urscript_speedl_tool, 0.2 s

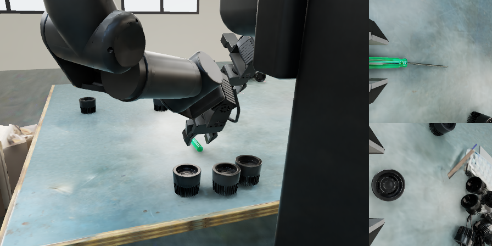R 141 276 1065, -25 77 59, 92 0 39, 86. L 40 339 797, -18 79 59, 96 0 29, 49. Camera 371, 0 34 94, 100 -1 0

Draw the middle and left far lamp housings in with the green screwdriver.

speedl(in_tool([0.000, 0.000, 0.000, 0.00, 0.00, 0.00]), a=5) # right
rq_move(45) # right
speedl(in_tool([-0.017, -0.006, 0.023, 0.02, 0.01, 0.01]), a=5) # left
rq_move(168) # left
